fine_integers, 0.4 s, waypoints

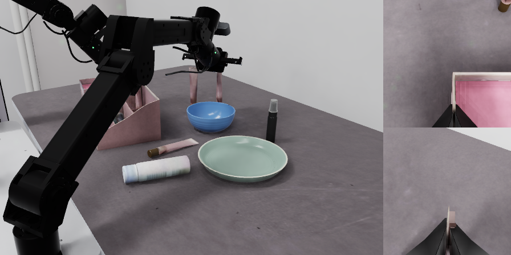R 606 26 138, 71 40 -58, 49 -87 0, 2. L 383 223 111, 63 -13 -77, -21 -98 0, 2. Camera -55 -793 415, 52 75 -40, 82 -57 0
60608,2603,13796,-25223,-6590,-13005,182,38315,22343,11064,28726,-3026,10396,231

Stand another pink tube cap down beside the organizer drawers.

49177,4647,25492,-24081,-8257,-12510,0,38339,22338,11066,28725,-3042,10400,0
